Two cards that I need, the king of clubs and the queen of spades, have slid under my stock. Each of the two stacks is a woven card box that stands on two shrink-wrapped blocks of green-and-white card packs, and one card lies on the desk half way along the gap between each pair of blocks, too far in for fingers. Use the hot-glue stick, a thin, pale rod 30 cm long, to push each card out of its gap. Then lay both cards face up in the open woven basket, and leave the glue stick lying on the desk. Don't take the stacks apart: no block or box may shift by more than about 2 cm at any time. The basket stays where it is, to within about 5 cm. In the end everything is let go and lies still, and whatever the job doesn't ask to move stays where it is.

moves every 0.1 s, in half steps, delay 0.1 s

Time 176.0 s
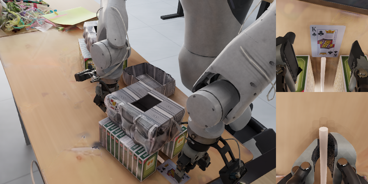C535 R478654433489599513572499570010e486559497 L539649366494600507427500432066e582517373

R507506493
R507508493
R506508495
R504504498
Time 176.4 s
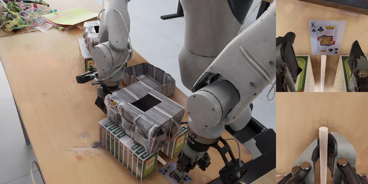C535 R479655432489599513572499570010e487559495 L539649366494600507427500432066e582517373

hold
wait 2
L496504502498502499500
L492508504500504497500
L494508505
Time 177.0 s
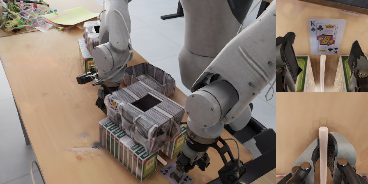C535 R479655432489599513571499570010e488560495 L538650367495600506426501433066e581518374

L497510505501502498500
L497510505501504498500
L497508505
L495508504501502498500
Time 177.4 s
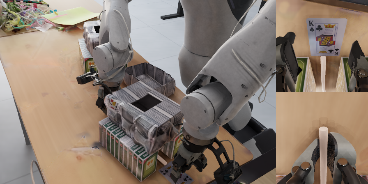C535 R479655432489599513571499570010e488560495 L537651368496600507425502434066e578519374

L494510505503504500500
L494508505
L497510505501502498500e478504507
L497512505502502497500e473504508
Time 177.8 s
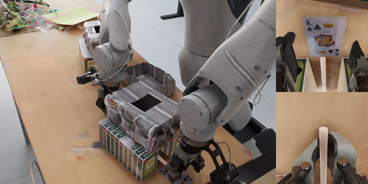C535 R479655432489599513571499570010e488560495 L535653369497600509423503436066e575521375

L499510502
L502510501500502497500
L502512504
L500514503
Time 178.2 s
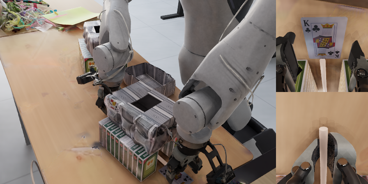C535 R479655432489599513571499570010e488560495 L535655369498600509422504437066e573522375

L500514500
L500510500
L502506501
L500504500e483498507
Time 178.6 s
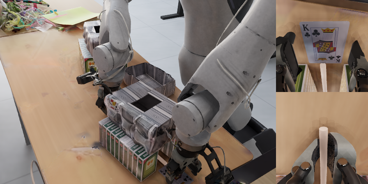C535 R479655432489599513571499570010e488560495 L535657369498600509422504437066e571523376

L500504500e481498509
L502504497
L501504496
L501506498
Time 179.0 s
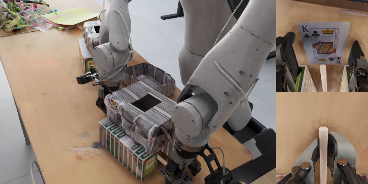C535 R479655432489599513571499570010e488560495 L535658369498600509422504437066e569523377

L503506500
L500500500
L500500500
hold
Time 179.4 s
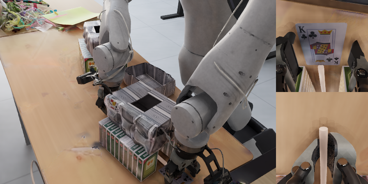C535 R479655432489599513571499570010e488560495 L534658369498600509422504437066e569524377

hold
L502500501500500500492
L502500501500500500492
L503500502500500500495
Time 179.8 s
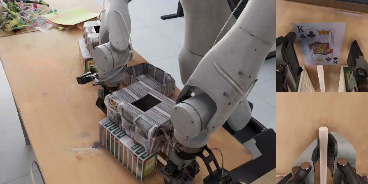C535 R479655432489599513571499570010e488560495 L534658369497600508422503437060e569524377

L504502501
L504502501
L504502501
L504502501
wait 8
L503502500498500503500
L503502500498500503488
L504502501500500500488
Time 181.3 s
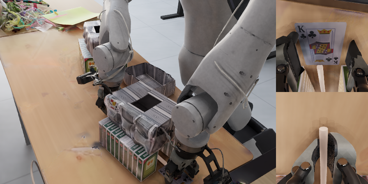C535 R479655432489599513571499570010e488560495 L534658369496600508422502437054e569523377

L501498498498500499492
hold
hold
hold
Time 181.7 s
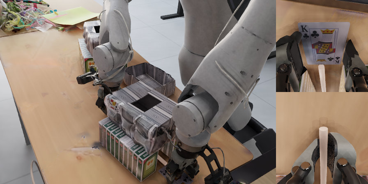C535 R479655432489599513571499570010e487559495 L534658369496600508422502437052e570523376

L498500499500500500506
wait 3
R493496507 L498500499498500503500
R485490514
R462482537
R445478554
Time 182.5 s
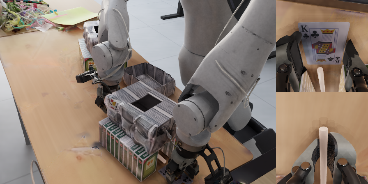C535 R477654435489599513571499571010e483558499 L534658369496600506422501437052e570523376

R424486576 L500498500
R414494587 L500494500
R410498596e445494588 L505490496
R409496597e454494590 L506486487
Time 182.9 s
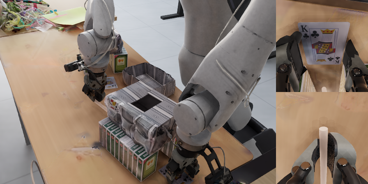C535 R459652453489599513571499571010e472555515 L535657368495600507422501437052e570521376

R418498592 L506470487e506470502
R419498587 L503454492e509456504
R431502574 L500434493
R442508564 L501420491
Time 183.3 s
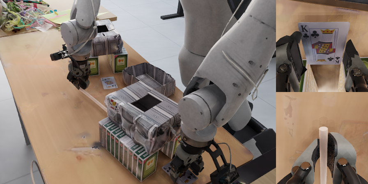C535 R446652467489599513571499570010e466553526 L536649368496600507422501437052e573515377

R462514547 L504428483
R473518535 L507440480
R487520518 L509462484
R496520509 L505474489
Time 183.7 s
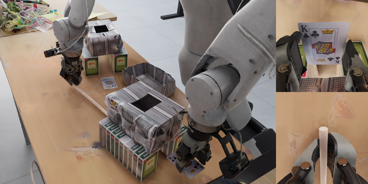C535 R440655473489599513571499570010e465554531 L538638364496600506422501437052e578507377

R500512503 L502488497
R500506503e500492493 L498494499
Re499490494
R496498502
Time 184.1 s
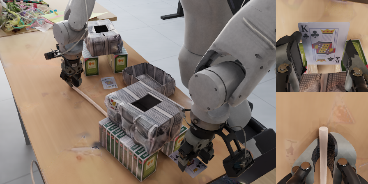C535 R441657474489599513571499570010e465554531 L538636364495600506422500437052e580505377

hold
hold
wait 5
R500500500502500501528 L509500504
R500500500502500501528 L519498511
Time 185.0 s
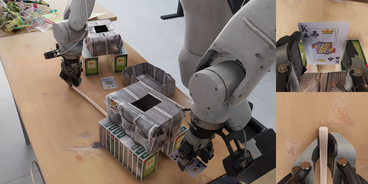C535 R440657474489598513571499570023e465553530 L539636365495600507422500437052e583504377

R501500498500500500521 L546494525499498502500
R500500500500500500505 L565490533
R500488500 L581488555498500499500
R500478500e493472500 L586486566
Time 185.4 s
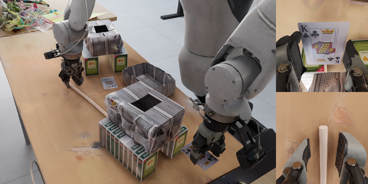C535 R440656474489598514571498570036e465552530 L550634371494600505422499437052e589500378

R500460500e490460507 L577488589501506498500
R497444500499496502500 L564490599500508497500
R500452497498488499500 L547490607500508497500
R504466498498482499500 L538490610500510497500
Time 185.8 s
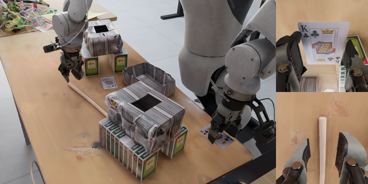C535 R441647473489599512568499574036e463546532 L564632393496600504419499441052e595496379

R509478494498472496500 L511492606500512497500
R513484492497464493500 L494494606502514497500e474522489
R514484490496458492530e495470507 L467498606503516495500e452538485
R517482490496452492530e496460502 L448500608505514496500
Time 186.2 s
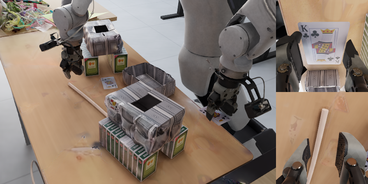C535 R443644471491599507549498587047e463542534 L563631411499600504415501447052e588499379

R513478495496450495519 L433500609504518498500
R517480493496450492500 L434500610503518495500
R517482497497450493500e501452488 L431504608505520496500
R515484496499450494500e503452482 L429506607504522498500
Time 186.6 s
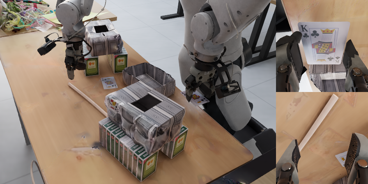C535 R446640470494600501513500599065e462534534 L549631432502600507410505457052e569507381

R520488497501448496500 L428506606503522500500e405560538
R521494498502448497500 L428508609503522500500e415566540
R527500500502448497500 L430510610504522498500
R527500500504448498500e513462465 L431512608504524498500
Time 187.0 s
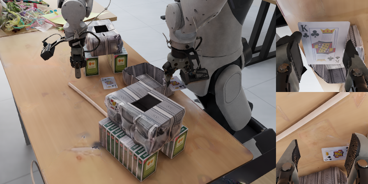C535 R451639469498600499471501596065e464526529 L533632456505600508404507474052e549518392

R528502502504450498500e514464466 L438512595503522500500
R526502501503448500500 L444512586502518501500e447544558
R528502502504448498500 L459520564502514501500e463544545
R529502501504450498500 L470530552503510500500
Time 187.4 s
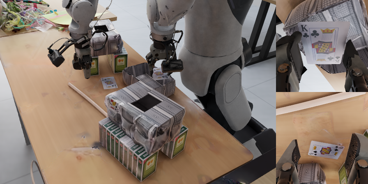C535 R457640469500600500438500578065e466521524 L523636470505599508401507486052e538525403

R527502500502450497500 L484548530501506498500
R530504502502448497500e505494489 L489560519
R528504505503452500500e503498492 L501564506
R533506506502456497500 L504560505
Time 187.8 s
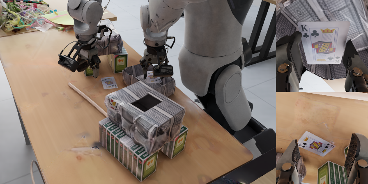C535 R461640469501600502416500554065e467519521 L521645474506599509401507488052e534531408

R534508511501456498500 L503546502e486514527
R531510515503458500500 L503536502e486502527
R535510517503458500500 L500526497
R532510517502458501500 L500522497
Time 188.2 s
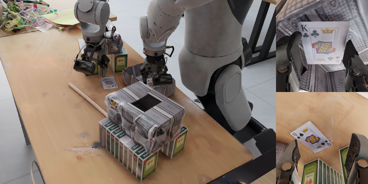C535 R467642472501600503403500526065e468517519 L521653474506599509401507488052e533535412

R533510519501458498500e500498500 L502514501
R535510517501458498500e499500502 L502506501
R536510518501460498500 L500502503500500500514e495492511
R536510518501460498500 L500502503500500500509e494490513
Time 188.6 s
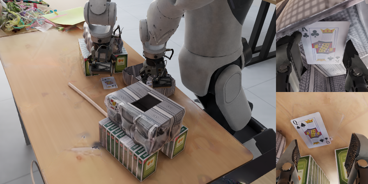C535 R473644475500600504400500495065e469516518 L522654474506599509401508488055e532535413

R527508514501466498500 L498482499499502502505
R522506511500474500500 L498466499
R515504506500482500500 L497436500
R513504506501488498500 L497416500
